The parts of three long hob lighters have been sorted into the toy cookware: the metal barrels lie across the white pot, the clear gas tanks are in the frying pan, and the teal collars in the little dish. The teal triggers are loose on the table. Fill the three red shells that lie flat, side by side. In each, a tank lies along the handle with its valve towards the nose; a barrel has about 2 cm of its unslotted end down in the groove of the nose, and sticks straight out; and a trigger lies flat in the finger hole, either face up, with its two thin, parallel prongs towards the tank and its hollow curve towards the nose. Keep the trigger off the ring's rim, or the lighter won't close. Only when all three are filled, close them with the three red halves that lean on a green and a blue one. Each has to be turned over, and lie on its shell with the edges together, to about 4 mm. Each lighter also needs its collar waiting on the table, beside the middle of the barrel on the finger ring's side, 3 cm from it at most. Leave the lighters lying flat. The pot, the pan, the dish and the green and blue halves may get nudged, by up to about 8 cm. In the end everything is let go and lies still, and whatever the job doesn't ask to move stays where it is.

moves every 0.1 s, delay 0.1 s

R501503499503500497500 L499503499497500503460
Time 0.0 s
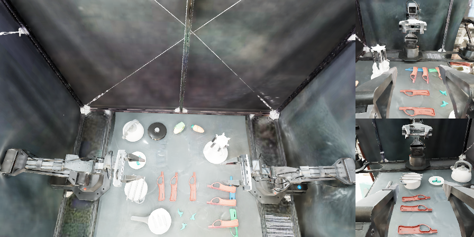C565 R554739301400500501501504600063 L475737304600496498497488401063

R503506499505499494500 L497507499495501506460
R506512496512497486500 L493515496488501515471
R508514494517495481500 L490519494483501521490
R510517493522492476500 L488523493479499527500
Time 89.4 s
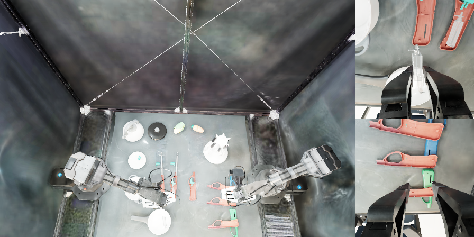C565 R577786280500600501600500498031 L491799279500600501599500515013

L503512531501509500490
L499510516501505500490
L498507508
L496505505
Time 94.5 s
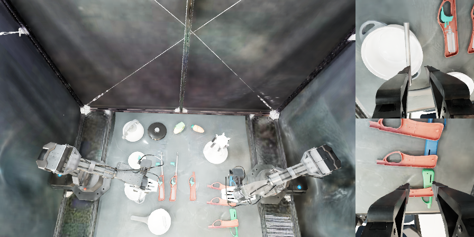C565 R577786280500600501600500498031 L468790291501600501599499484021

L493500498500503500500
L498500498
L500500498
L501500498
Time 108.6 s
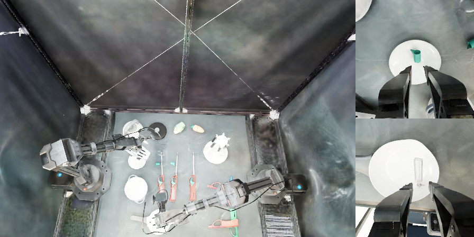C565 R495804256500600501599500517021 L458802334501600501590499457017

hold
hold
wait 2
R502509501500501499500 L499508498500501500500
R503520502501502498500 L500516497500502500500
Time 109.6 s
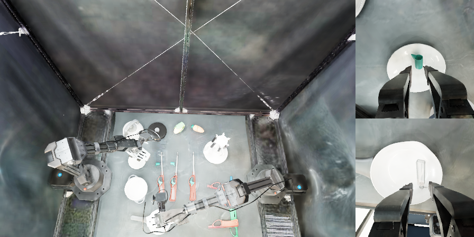C565 R494806256498600500599502516021 L457809334501600501590499457017

R506528500501501496500 L501511497
R506527501501501496500 L501508497
R504521501501501497500 L502504498
R503518500500501498500 L503502498
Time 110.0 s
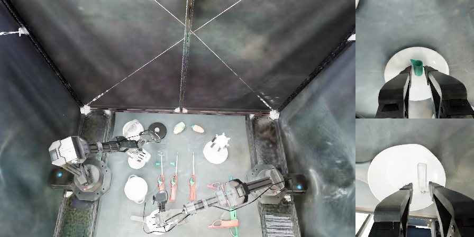C565 R494809256498600500599502515021 L457812334501600501590499457017

R503516500 L503501498
R504516501501501497500 L503501498
R506515502501500496500 L503501498
R505515501501500497500 L503500498
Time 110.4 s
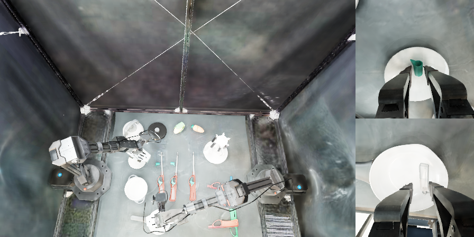C565 R493809256497600500599503515021 L457812334501600501590499457017

R505515500 L503500498
R504515501501501497500 L503501498
R505513501501501497500 L503501498
R503508501 L502501498
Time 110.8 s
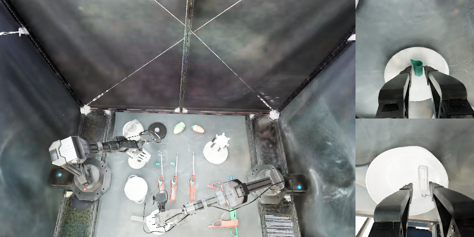C565 R494812256499600501599501514021 L457812334501600501590499457017

R502504500 L503501498
R502503500 L503501498
L503501497
L502501497
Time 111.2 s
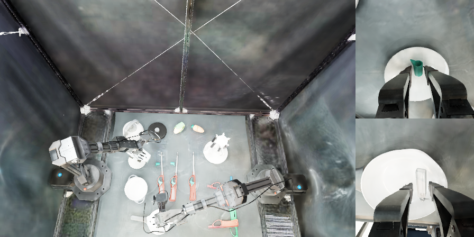C565 R495813256500600501599500514021 L457812334501600501590499457017

L502501498
L503501498
L503501498
L502501497
L503500498
L501500499
L500500500500500500500
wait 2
R500500499500499500485 L500500499500500500489
R500500500500500500485 L501500499500500500489
R499499500500500500493 L500500498500501500493
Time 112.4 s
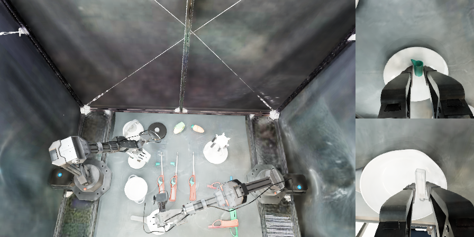C565 R495813256500600501599500514012 L457812334502600501590499457014

R500500500500500500495 L500499499500501500493
R499500500500500500495 L499500499500500500493
R499499500499500500495
R500488499 L501492497500502500490
R499477499 L504483498
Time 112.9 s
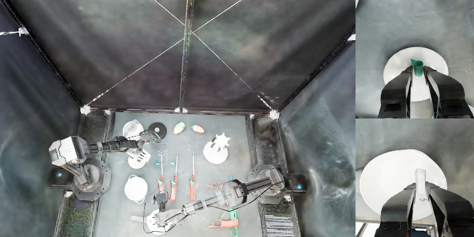C565 R495813256501600501599499514012 L457812334501600501590499457014

R501467501500494501490 L508475498500498499490
R503461505500488502490 L516469500501494497490
R508461510499473504490 L529472499501484495490
R513465516499462504490 L540478498501476494490
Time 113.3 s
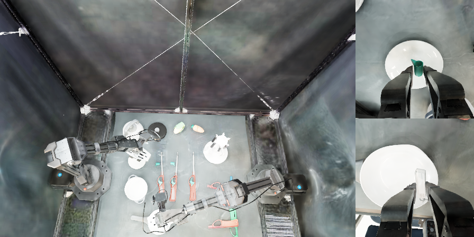C565 R497805257502600502595498530011 L459805333500600500594500465014

R519477521499452503490 L549483497500470493490
R522483524500448502490 L553488497499466494490
R524486525500446502490 L555490497499464494490
R525487525499446502490 L555492496498464493490
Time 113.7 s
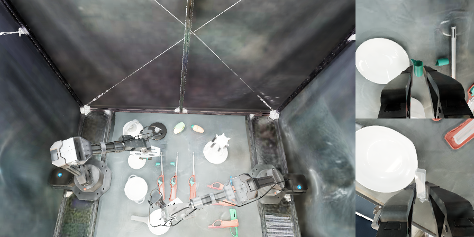C565 R504801262501600501563499577011 L473802332505600501600495502014

R524489524499445503490 L555493495497463493490
R524492525499445503490 L556493496497463493490
R525494523499446502490 L556493496496462493490
R525496523500446502490 L556494496495462493490
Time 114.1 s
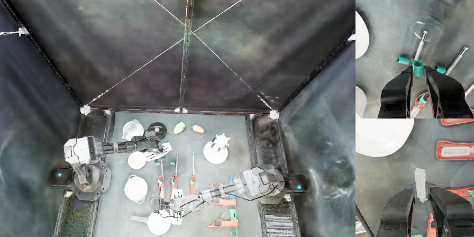C565 R514800271500600499487501599011 L492801331510599502583491554014

R525499523499446502490 L555495496494462493490
R525500523499446503490 L555496496494462493490
R526502524499447502490 L555497495493462493490
R526503523499448502490 L555496494493462493490
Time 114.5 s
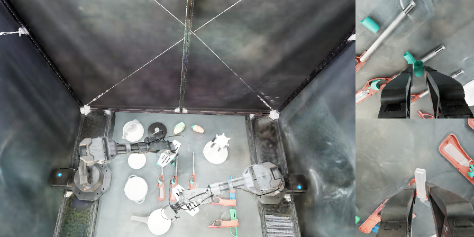C565 R524801278499600498425501566011 L510803330515599501546492588014

R524505521500451501490 L552496494493465493490
R524507520500455501490 L549496495493467494490
R518505515499468501490 L538494496494476495490
R512503510499479501490 L528493496496485495490
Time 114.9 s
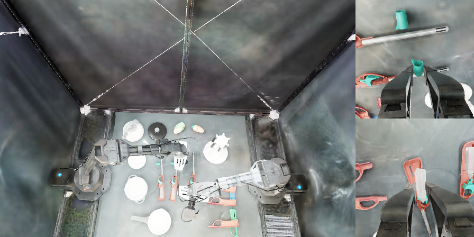C565 R532803285500600498401500514011 L524805329518598500506499600014

R508502505499490500490 L517492497498493496490
R504501502499496500490 L512489498499497496490
R503500501 L509489497500499497490
R502499501 L508489498
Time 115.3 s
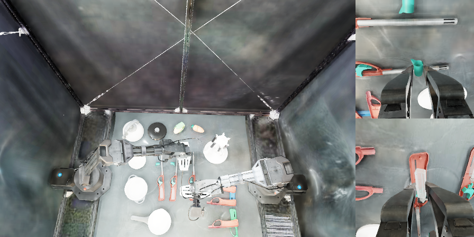C565 R533804286500600498400500505011 L527806329519598500499500600014

R502500501 L507489498
R502500501 L507489499
L506490498
L504492499
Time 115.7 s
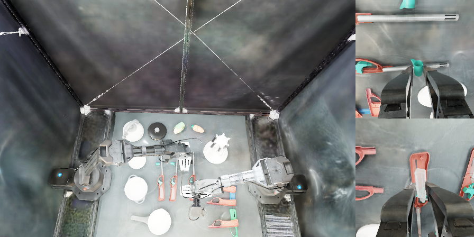C565 R534804287500600497400500505011 L528805329520598500499500600013

L502493499
L501495500
L501495500
L501496500
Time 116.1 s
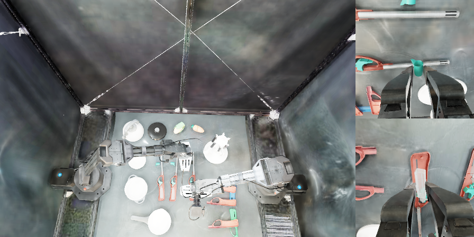C565 R534804287500600497400500505011 L529804328521598500499500600013

L500498500
hold
hold
hold
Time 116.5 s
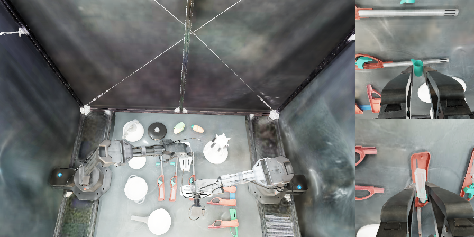C565 R534804287500600497400500505011 L529803328522598500499500600013

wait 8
R500506501500502500490 L499507499499499501490
R501514501500504500490 L500514499499498502490
R500518501500504500490 L499519498499498503490
R502522502500503498490 L499524498499498503490
R503521501500502498490 L500523499500499503490
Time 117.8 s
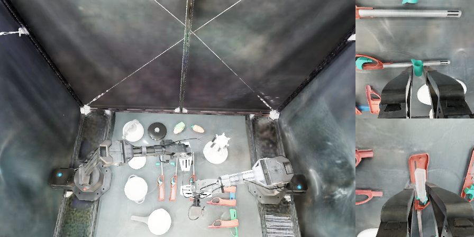C565 R533807287498600497400498508011 L529806328521598500497501600013

R502520501 L501523498
R503518500 L501520498
R502515501 L501517498
R502513500 L501514498
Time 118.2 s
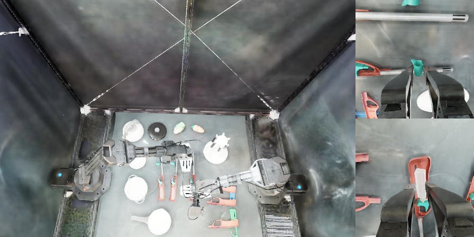C565 R534811287498600496400498508011 L529810328520598500496501600013

R502511501 L500513497
R502509501 L500511497
R503508500 L499510498
R502507500 L499510498
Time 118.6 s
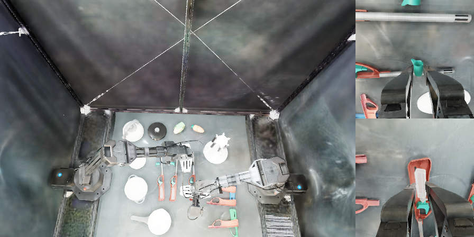C565 R533812287498600496400498508011 L530811328520598500496501600013

R502507501 L499509498
R503507500 L500506498
R502505501 L500503499
R501503500
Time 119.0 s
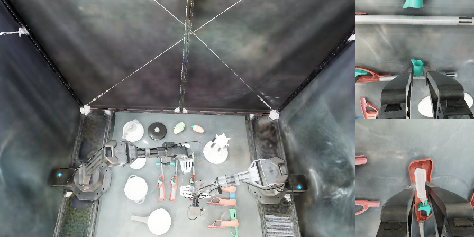C565 R534813287499600497400500509011 L529813328519598500497501600013

hold
hold
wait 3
R500500500500501500514 L500500500499499500514
R500500500500500500510 L500500500500500500509
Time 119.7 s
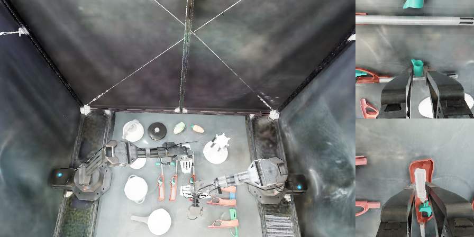C565 R534814287500600497400500510013 L529813328519598500497501600015

R500500500500500500507 L500500501500500500506
hold
hold
hold
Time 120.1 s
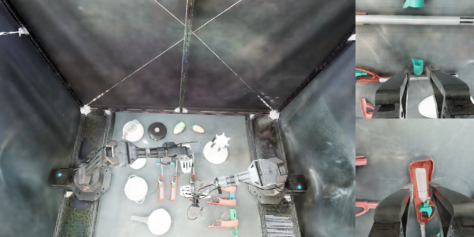C565 R534814287500600497400500510021 L530813328519598500497501600022

R500491500 L498491500
R500481500 L496482501
R501473500500497501500 L493471497501503496500
R499466499500493502500 L491462495502506493500
R505471496500484503526 L487460488505514485516
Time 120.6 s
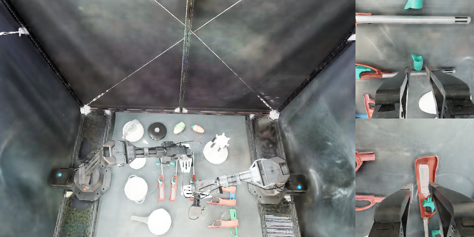C565 R537809287503600497400503507021 L528806327522598500499500600022

R510477494499477502526 L483463482508521479516
R518485492499470502515 L481465474513526473509
R523491489499467501500 L479467470516528471500
R525494488499465501500 L478469469520528471500
